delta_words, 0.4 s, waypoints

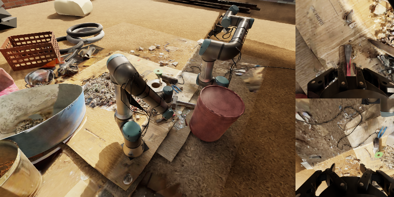R 614 611 1533, -25 88 40, -83 1 -56, 88. L 145 1036 873, 0 100 0, -43 0 90, 38. Camera 1042, 0 68 73, 100 0 0

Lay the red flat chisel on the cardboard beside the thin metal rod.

L right 1 down 1 close 3
